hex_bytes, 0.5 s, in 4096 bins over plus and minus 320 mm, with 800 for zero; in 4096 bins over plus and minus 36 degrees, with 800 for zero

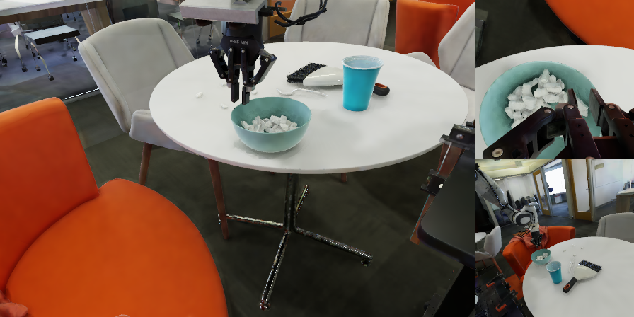R -11 251 569, -9 99 -10, -87 -2 49, 20. Camera 372, -4 58 82, 100 7 0

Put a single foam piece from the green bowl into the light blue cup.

8037CF89F7FC77F7F4C47
